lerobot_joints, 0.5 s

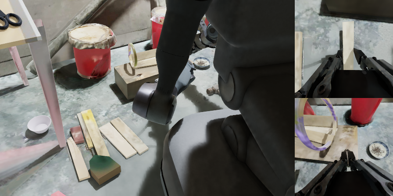R joints -32 72 -26 70 50 -36 17, 596 -9 134, 55 28 -78, 43 -90 -2, 4. L joints 77 -73 -3 -94 -61 23 -57, 333 194 45, 39 18 -90, 42 -91 0, 32. Camera -648 467 921, 75 -16 -64, -21 -98 0
{"right_j1.pos": -31.6, "right_j2.pos": 72.0, "right_j3.pos": -25.9, "right_j4.pos": 69.6, "right_j5.pos": 49.8, "right_j6.pos": -36.1, "right_j7.pos": 16.8, "right_grip.pos": 4, "left_j1.pos": 76.5, "left_j2.pos": -72.5, "left_j3.pos": -2.5, "left_j4.pos": -94.4, "left_j5.pos": -60.8, "left_j6.pos": 22.6, "left_j7.pos": -57.3, "left_grip.pos": 32}

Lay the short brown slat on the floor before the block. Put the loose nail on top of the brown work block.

{"right_j1.pos": -28.8, "right_j2.pos": 72.1, "right_j3.pos": -32.3, "right_j4.pos": 67.3, "right_j5.pos": 54.6, "right_j6.pos": -32.4, "right_j7.pos": 19.2, "right_grip.pos": 0, "left_j1.pos": 71.6, "left_j2.pos": -74.1, "left_j3.pos": 1.6, "left_j4.pos": -88.5, "left_j5.pos": -62.0, "left_j6.pos": 19.9, "left_j7.pos": -58.1, "left_grip.pos": 0}
